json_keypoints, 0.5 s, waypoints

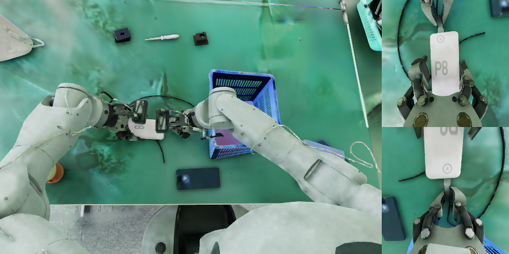R 372 165 16, 0 51 -86, 100 -1 0, 9. L 369 277 27, -5 -68 -73, -100 8 -1, 71. Camera 151 195 853, 26 -10 -96, -3 -100 10
{"right": {"points": [371.4, 104.0, 119.7, 357.3, 165.0, 16.3, 385.9, 164.8, 16.3]}, "left": {"points": [375.4, 359.3, 114.1, 324.0, 281.0, 26.3, 414.9, 273.8, 26.9]}}

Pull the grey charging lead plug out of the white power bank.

{"right": {"points": [371.1, 105.7, 121.0, 361.4, 167.0, 17.8, 381.4, 166.8, 17.8]}, "left": {"points": [375.6, 391.1, 113.9, 344.8, 311.1, 26.4, 394.4, 307.2, 26.7]}}
